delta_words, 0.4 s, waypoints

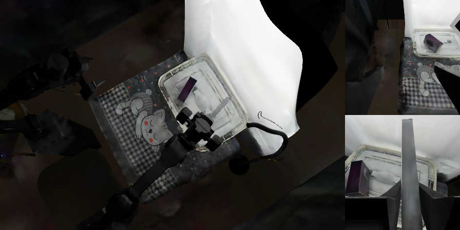R 132 1119 168, 49 70 52, 73 0 -69, 16. L -271 1006 335, 66 64 40, 52 0 -86, 85. Camera 1284, 0 99 17, 100 0 0

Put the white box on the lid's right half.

R right 17 down 2 near 9 tipaway 1 cw 4 tipright 1 close 16
